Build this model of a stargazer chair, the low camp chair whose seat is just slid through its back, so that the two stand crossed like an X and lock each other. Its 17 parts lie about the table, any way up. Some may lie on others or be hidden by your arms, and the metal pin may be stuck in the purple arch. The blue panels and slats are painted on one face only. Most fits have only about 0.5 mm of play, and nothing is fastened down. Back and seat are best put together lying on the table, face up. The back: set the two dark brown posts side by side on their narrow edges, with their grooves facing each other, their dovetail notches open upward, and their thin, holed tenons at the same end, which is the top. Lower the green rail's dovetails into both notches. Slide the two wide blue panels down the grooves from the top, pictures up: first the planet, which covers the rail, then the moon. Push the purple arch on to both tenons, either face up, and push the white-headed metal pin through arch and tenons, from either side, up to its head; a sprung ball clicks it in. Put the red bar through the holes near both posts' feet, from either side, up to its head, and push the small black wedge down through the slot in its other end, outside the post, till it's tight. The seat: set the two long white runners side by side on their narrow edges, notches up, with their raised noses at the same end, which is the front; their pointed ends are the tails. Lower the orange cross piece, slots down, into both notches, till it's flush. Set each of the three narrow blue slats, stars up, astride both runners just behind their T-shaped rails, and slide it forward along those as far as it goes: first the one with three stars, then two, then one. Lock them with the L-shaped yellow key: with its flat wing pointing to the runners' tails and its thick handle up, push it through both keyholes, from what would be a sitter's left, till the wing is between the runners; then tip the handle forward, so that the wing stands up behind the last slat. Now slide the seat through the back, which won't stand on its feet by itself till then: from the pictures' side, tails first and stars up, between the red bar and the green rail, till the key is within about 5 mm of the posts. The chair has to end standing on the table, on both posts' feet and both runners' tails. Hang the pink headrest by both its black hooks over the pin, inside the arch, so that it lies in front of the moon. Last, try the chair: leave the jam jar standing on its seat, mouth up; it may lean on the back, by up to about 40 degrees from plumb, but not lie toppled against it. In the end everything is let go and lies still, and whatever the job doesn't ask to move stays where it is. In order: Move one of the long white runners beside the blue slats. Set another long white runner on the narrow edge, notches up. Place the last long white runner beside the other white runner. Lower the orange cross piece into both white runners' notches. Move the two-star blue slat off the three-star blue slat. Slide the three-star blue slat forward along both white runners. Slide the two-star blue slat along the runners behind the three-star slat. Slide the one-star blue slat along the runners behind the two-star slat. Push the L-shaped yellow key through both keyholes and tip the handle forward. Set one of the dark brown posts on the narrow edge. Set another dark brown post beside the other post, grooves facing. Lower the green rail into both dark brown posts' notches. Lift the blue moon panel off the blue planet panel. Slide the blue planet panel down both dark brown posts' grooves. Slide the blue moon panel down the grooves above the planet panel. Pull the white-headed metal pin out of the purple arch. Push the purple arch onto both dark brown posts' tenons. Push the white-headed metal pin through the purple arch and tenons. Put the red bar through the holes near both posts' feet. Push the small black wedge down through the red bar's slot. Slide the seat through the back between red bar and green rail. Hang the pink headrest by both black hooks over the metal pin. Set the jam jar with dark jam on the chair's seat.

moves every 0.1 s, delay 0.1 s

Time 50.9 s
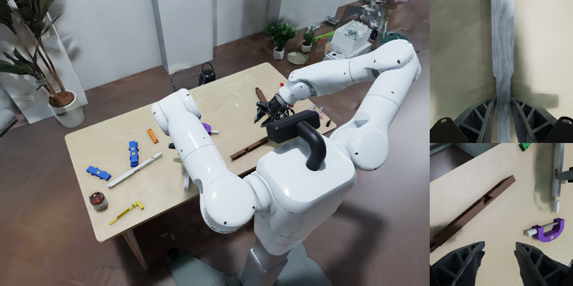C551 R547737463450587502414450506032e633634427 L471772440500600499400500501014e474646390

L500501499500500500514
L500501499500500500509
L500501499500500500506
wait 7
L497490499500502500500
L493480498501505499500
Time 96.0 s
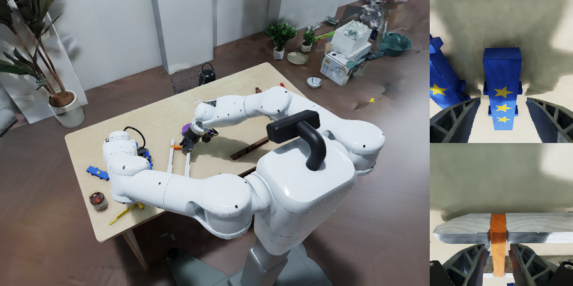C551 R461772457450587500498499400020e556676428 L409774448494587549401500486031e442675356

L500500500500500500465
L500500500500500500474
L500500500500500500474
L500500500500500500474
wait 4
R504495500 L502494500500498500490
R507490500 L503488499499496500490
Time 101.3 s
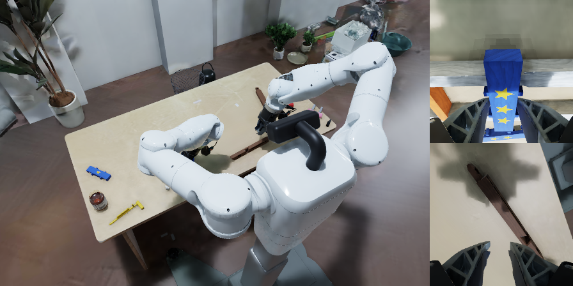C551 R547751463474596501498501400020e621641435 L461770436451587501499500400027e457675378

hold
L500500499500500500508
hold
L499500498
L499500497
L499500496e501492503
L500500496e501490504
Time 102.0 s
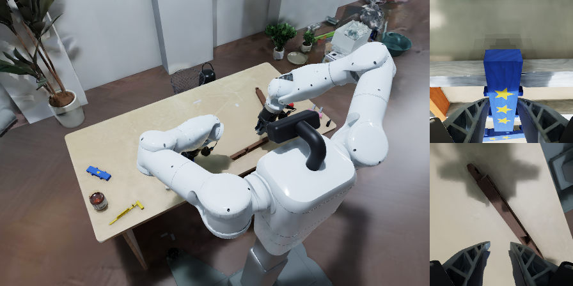C551 R547751463474596501498501400020e621641435 L461770436452587501499501400027e457674378

L499500496
L500500497
L500500497
L500500496
L500500496
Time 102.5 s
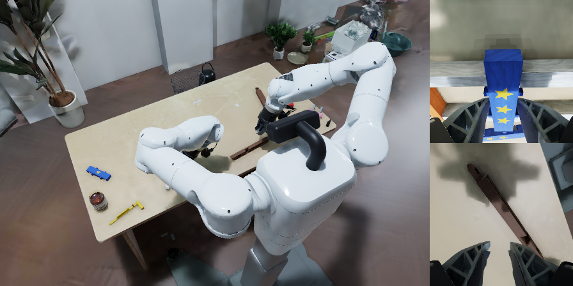C551 R547751463474596501498501400020e621641435 L461770434451587501499500400027e457672378

L500500497e501494502
L500500496e501493503
L500500495
L500500497
hold
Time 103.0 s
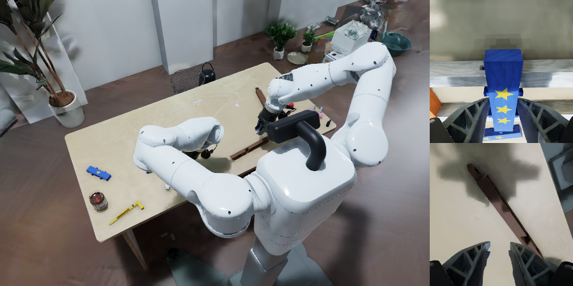C551 R547751463474596501498501400020e621641435 L461770432451587501499500400027e456670378

hold
hold
L500500495500499500500
L500500491
L500500483
L500500478
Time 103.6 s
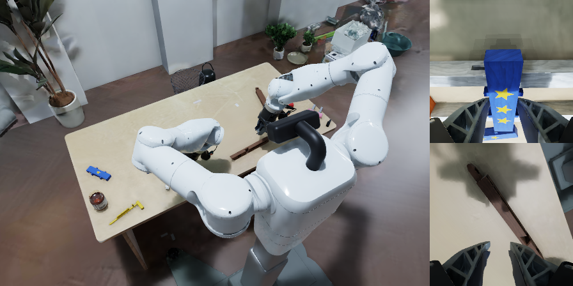C551 R547751463474596501498501400020e621641435 L461770427451587500500500400027e454669376

L500500476
L500500476
L500500476
L500500478
L499500486
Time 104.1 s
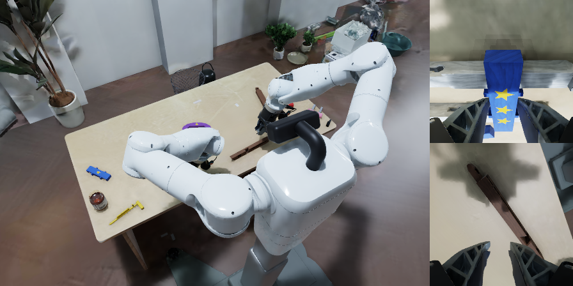C551 R547751463474596501498501400020e621641435 L462770416451587500500500400027e450668371

L499500488
L500499488
L500499489
L500500492
L499500494
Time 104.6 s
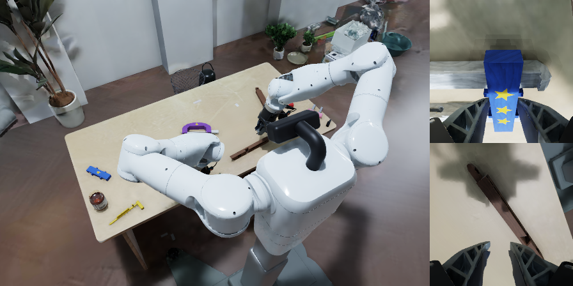C551 R547751463474596501498501400020e621641435 L461770410451587500500500400027e447667367

L499499494
L500499493
L500500496
L500500498
L499500499
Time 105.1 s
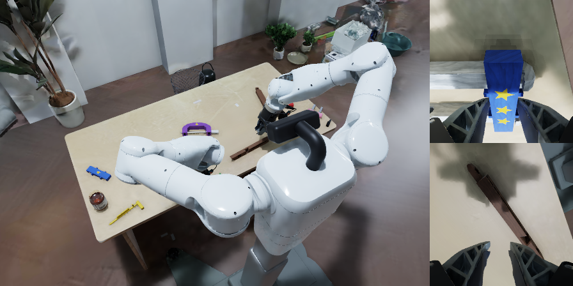C551 R547751463474596501498501400020e621641435 L461770408451587500500500400027e446667366

L499500499
hold
hold
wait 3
L500499500500500501514
L500499500500500501509
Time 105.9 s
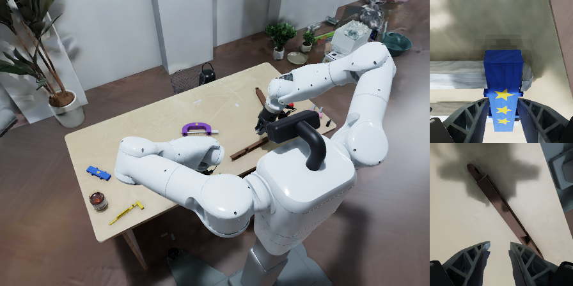C551 R547751463474596501498501400020e621641435 L461770407451587500500500400032e446667366

hold
hold
hold
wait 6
L502489501499502498500
L503478503498504497500
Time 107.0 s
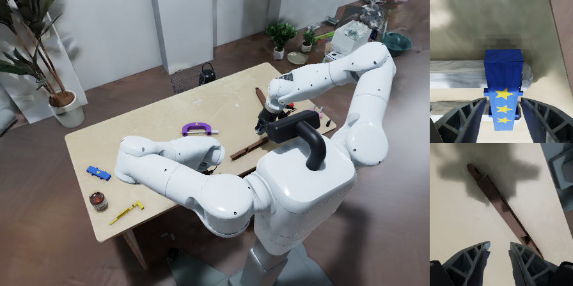C551 R547751463474596501498501400020e621641435 L462768407452588500497498400036e445664364

L493475512495511495531
L484477518491518492531
L472483523490522490518
L465489528491524489500
L462492529492525489500
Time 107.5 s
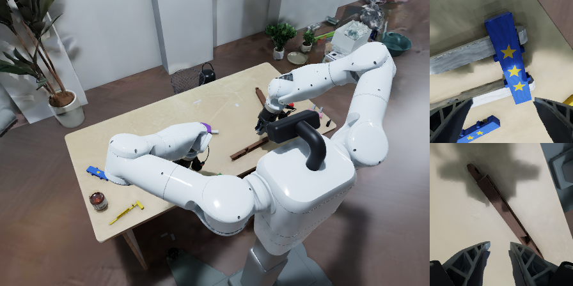C551 R547751463474596501498501400020e621641435 L454760416466594500461485409066e443658360

L462493529493525489500
L461494528494526489500
L460495528494527489500
L462495527496526489500
L463496527497526489500e507515516
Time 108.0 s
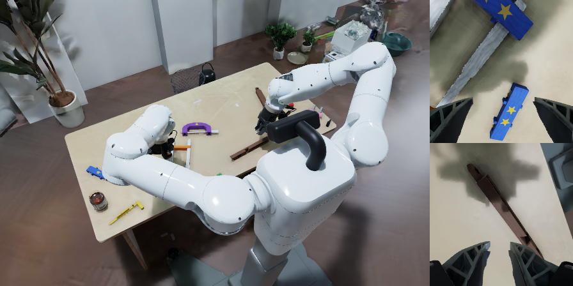C551 R547751463474596501498501400020e621641435 L437757431488599500417490445066e444656361

L470502521498521491500e511512522
L479509516499515492500
L485510508498511496500
L483506505498509499500e520497527
L487503502499504501500
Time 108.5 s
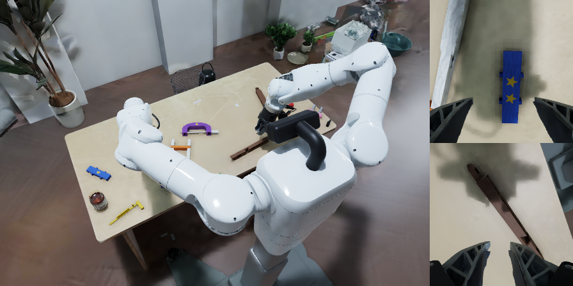C551 R547751463474596501498501400020e621641435 L428760438501600500404501471066e450657371

L494501500
hold
hold
hold
L500509500500499499483
L500517500500500499483
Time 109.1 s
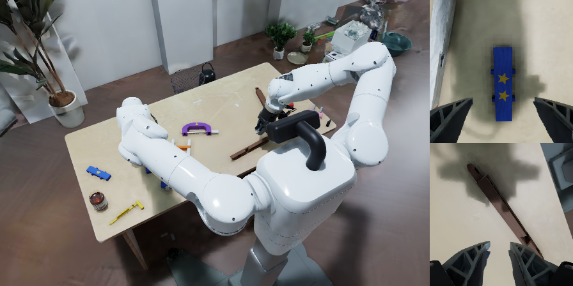C551 R547751463474596501498501400020e621641435 L426761439500600500404500471059e452658375

L500519498499500499490
L500512499
L499510499e507502508
L500509499e507500508
L497508498
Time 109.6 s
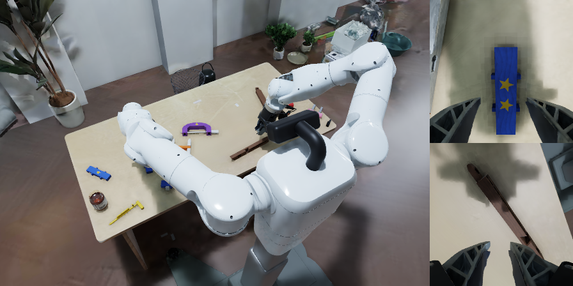C551 R547751463474596501498501400020e621641435 L426768438501600499404501471049e455663377

L499507500
L500508500
L500507500
L500506500e505501506
L500504500500500500460e505499505
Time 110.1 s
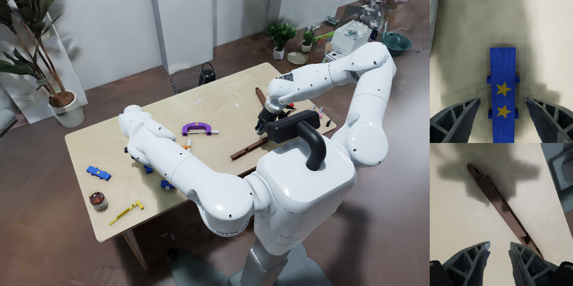C551 R547751463474596501498501400020e621641435 L426772438502600500404502471049e456664379

L498501499500501501460
L499499501501500500465
L500499500500500500474
L499500499500499500474
L499500499500499500474
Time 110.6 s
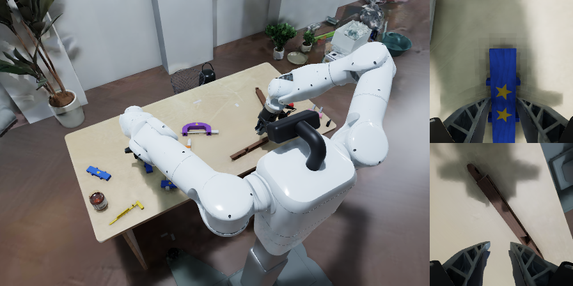C551 R547751463474596501498501400020e621641436 L426772438500600500404500471027e457663379

hold
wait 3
R489501499500500502509 L502493500500498500490
R478503498500500504509 L503486500500496500490
R460506496500499507505 L507480501500491500490
R448508495500499509500 L511478500500486500490
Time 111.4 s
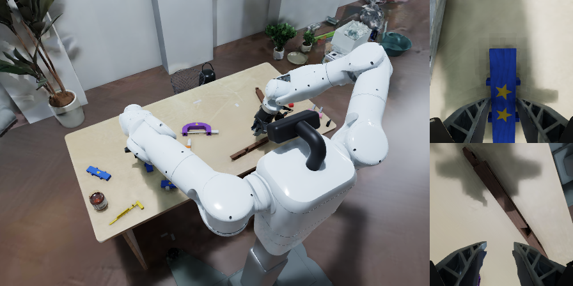C551 R538752463468595501498501400028e616644437 L427768438500600499407500463027e456659379

R440509493500500510500 L518483500500482500490
R436510493500500511500 L521489500501479500490e503477500
R436510492500499511500 L523494498500480500490
R439510493499500510500 L521496497499481501490
R441509494499500510500e470530504 L522497499499481501490
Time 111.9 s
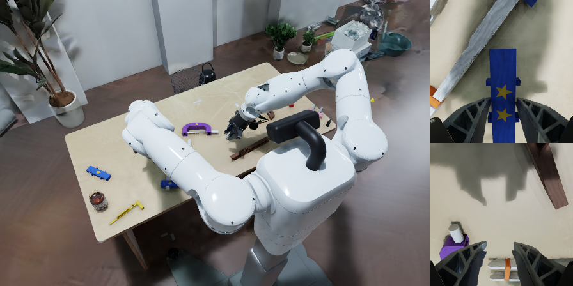C551 R506756460450587501498501400028e600653442 L438762437501600500427501431027e456650377

R442509495500500511500e471531501 L522498499499481501490
R442509493500500511500 L522498499500481501490e498494496
R441509493500500510500 L523498499500481500490e496496495
R445511494499500509500 L523498499500482499490
R451513495499500509500 L520498499500483500490
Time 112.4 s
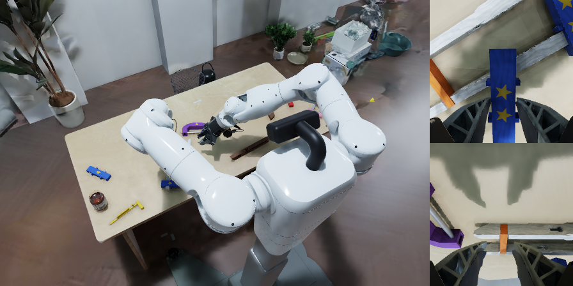C551 R476760457435576501499501400028e584667441 L449762437500600499457499410027e456646377

R463514497500501507500 L516499499500487500490
R473514498500501504500 L513499499500491500490
R485509499 L514499499500488500490
R493505499 L518500500500484500490
R497502499 L520502499500483500490e497504498
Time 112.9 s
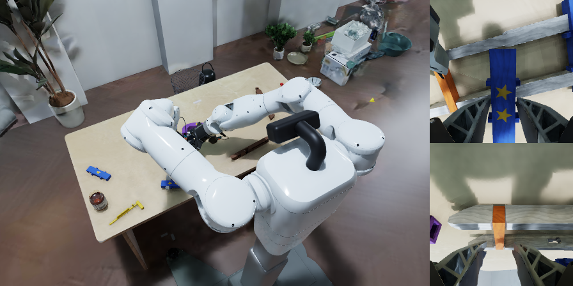C551 R464765457430571502498500400028e574675437 L456761436500600500482500402027e456645376

R498500498 L521504499500483500490e496507498
R498500499 L515510498500489499490
R498500499 L508515498500495500490
R499500498 L502511499
L501504501
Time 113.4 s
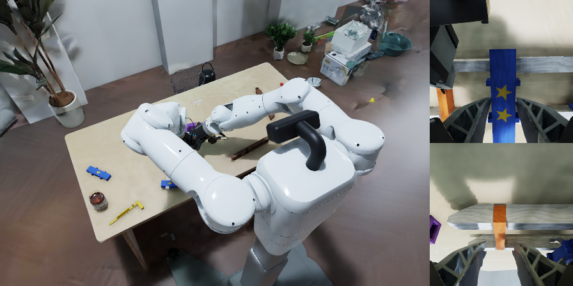C551 R464765457430571502498500400028e573676437 L462765435500600500499500400027e456647377

L500500502
hold
hold
R498505501
R496509501500499501500
R496510499
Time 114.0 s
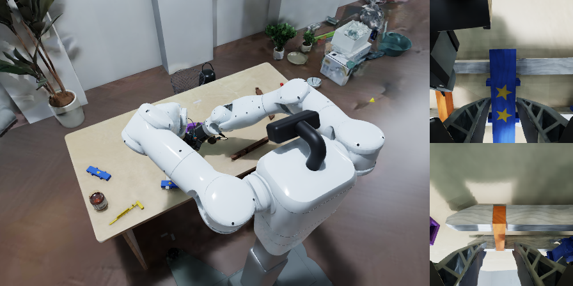C551 R463766457429570501498500400028e572677437 L462765436500600500499500400027e456648377

R498510500
R498506500
R498506500
R497507500
R497508499
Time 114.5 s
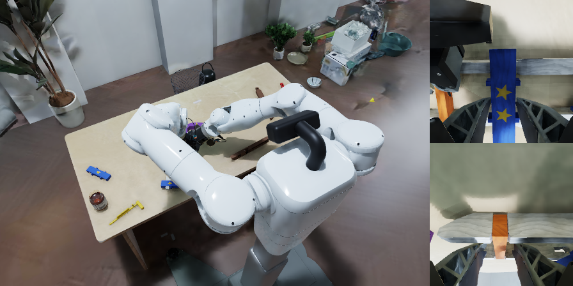C551 R461770457429570501498500400028e570680435 L462765436500600500499500400027e456648377

R498506499
R500503499
hold
R500501500500500500471
R500501500500500500471
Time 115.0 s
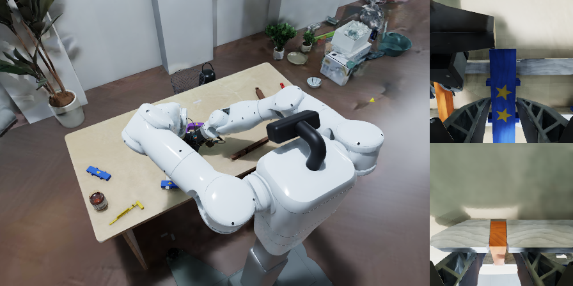C551 R461771457429570501498500400015e569681434 L462765436500600500499500400027e456648377

R500501500500500500485
R500501499500500500489
R500501499500500500489
R500500499500500500489
hold
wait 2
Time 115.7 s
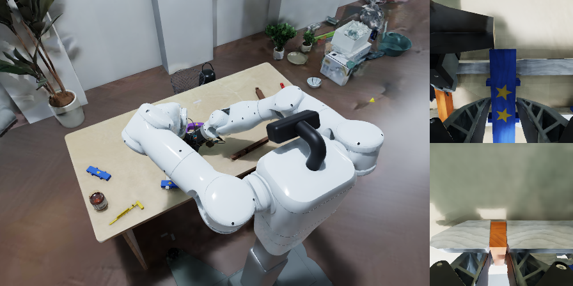C551 R461771457429570502498500400011e569681434 L462765436500600500499500400027e456648377

hold
L499501501499500499490
L499502501
L499502500
L500503500
L500503500
L500503500
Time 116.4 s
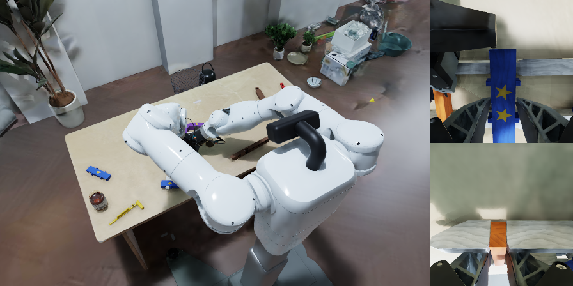C551 R461771457429570501498500400011e569681434 L462767436500600499500499400027e456649378

L500503500
L499503500
L499503500
L499504500
L500504500
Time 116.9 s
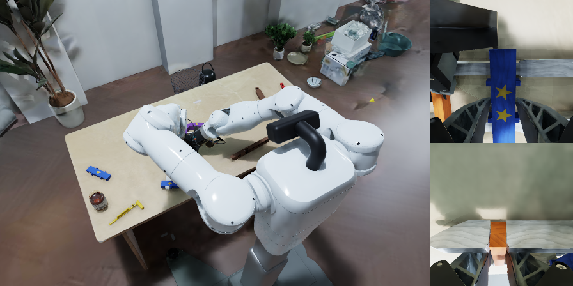C551 R461771457429570501498500400011e569681434 L462768436501600499500499400027e456650378

L500504500
L499503500
L500500500
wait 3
L500500498500500500508
L500500497
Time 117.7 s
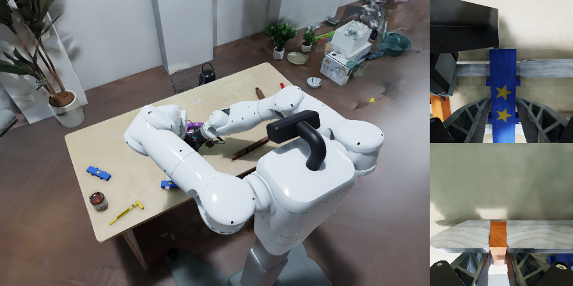C551 R461771457429570501498500400011e569681434 L462769436500600499500499400027e456651378

L500500496
L499500495
L499500495
L499500496
L499500496
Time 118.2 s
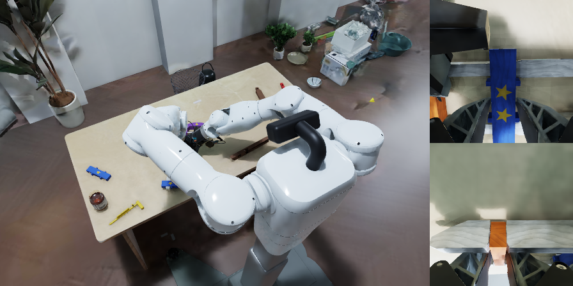C551 R461771457429570501498500400011e569681434 L462769435501600499500499400027e456650377

L499500496
L499500496
L499500496
L499500495
L499500495
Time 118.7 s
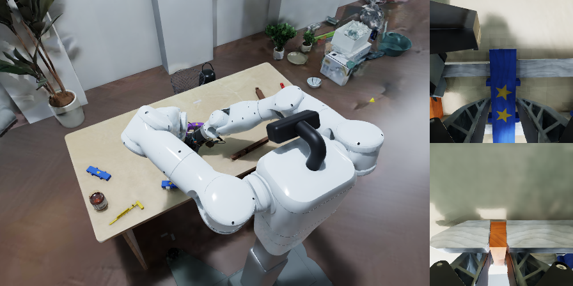C551 R461771457429570501498500400011e569681434 L462769433501600499500499400027e455649376

L499500495
L499500495
L499500497
L499500498
hold
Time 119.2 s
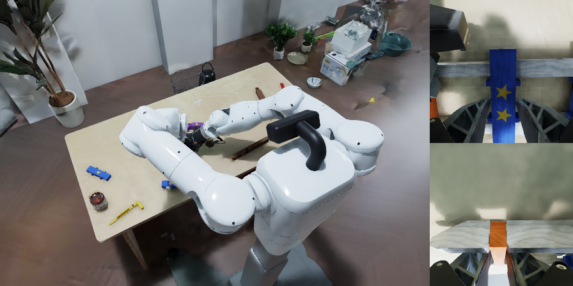C551 R461771457429570501498500400011e569681434 L462769431501600499500499400027e454648375

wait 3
L498500495
L498500491
L499500483
L499500479
L499500485
L499500487
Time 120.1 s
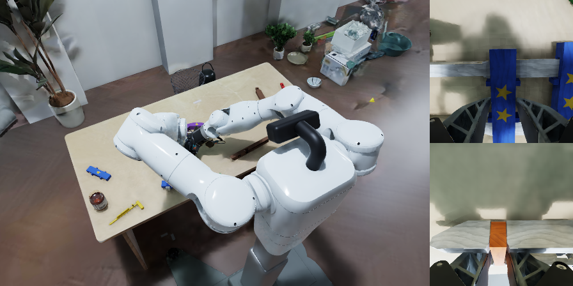C551 R461771457429570501498500400012e569681434 L462769424501600499500499400027e451646371

L499500487
L499500488
L499500490e493501490
L499500493e494502492
L500500493
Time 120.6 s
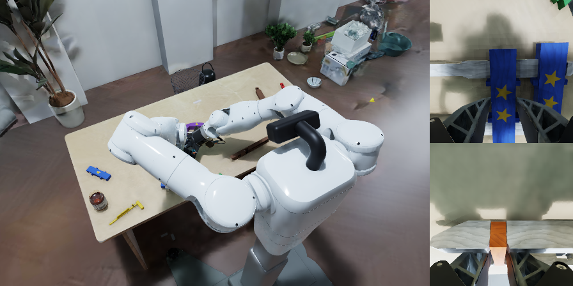C551 R461771457429570501498500400012e569681434 L462769419500600499500499400027e449646367

L500500493
L500500493
L500500495
L500500496
L499500498
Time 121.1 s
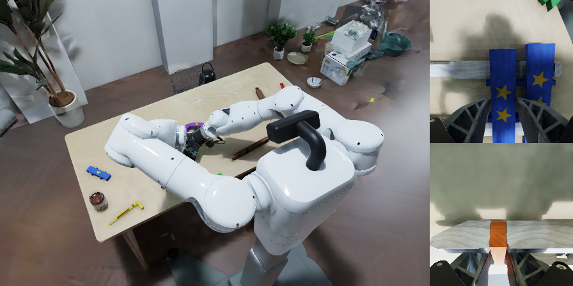C551 R461771457429570501498500400012e569681434 L462769416501600499500499400027e448645366

hold
hold
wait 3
L500500500500500500514
L500500501
L500500501500500500496
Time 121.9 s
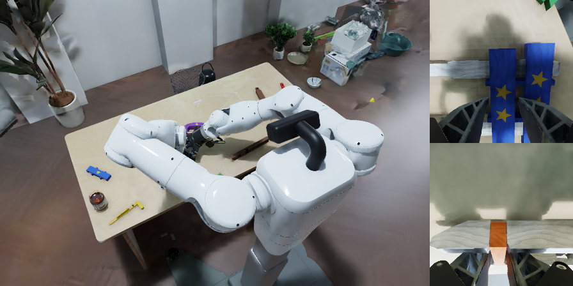C551 R461771457429570501498500400012e569681434 L462769416501600499500499400039e448645365

L500500501500500500491
hold
hold
hold
L497493501501501500500
L494486501501502501500
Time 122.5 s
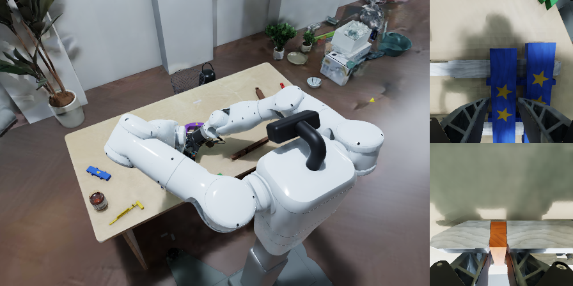C551 R461771457429570501498500400012e569681434 L461768417501600500499500400030e448644364

L482477501502503504537
L473472501502504505537
L455479502503506508523
L442489503504508510500e491500481
L435496502504507510500e489507481
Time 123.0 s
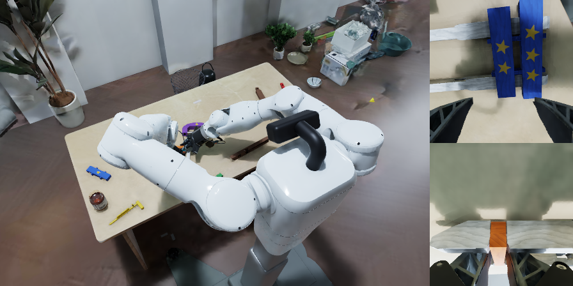C551 R461771457429570501498500400012e569681434 L443758418489599504487503401066e446639359

L436499502504507510500
L436499502503507511500
L436499501503507510500
L435499502503508511500e493513491
L434500500502507511500e492517492
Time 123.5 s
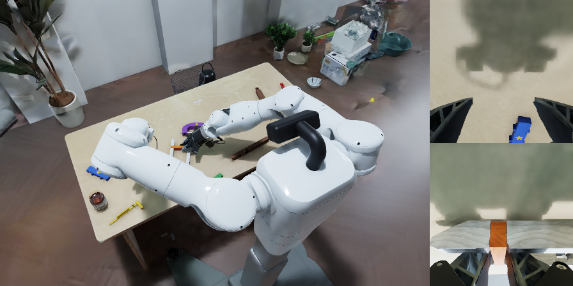C551 R461771457429570501498500400012e569681434 L410757420471595513470504405066e443643355

L439500501502506510500
L439500501502506511500
L449506500501506509500
L458511500500505508500
L470512500499503506500e499521506
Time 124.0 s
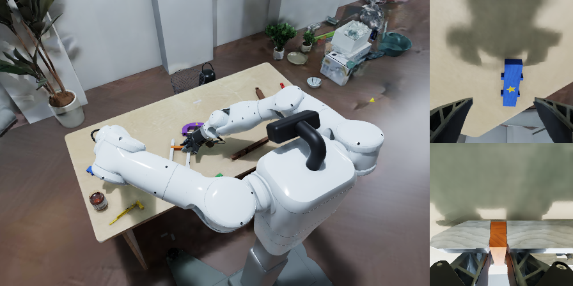C551 R461771457429570501498500400012e569681434 L383758421458588521459502409066e442650355

L479511500499502504500e499519503
L490506500
L497503499
hold
hold
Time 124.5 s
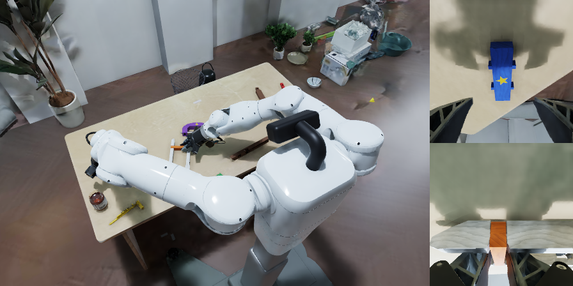C551 R461771457429570501498500400012e569681434 L377761421455587521457499409066e442656357

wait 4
L498508501501500500482
L497516501500500499482
L497518500499499499490
L498512500
L499510500
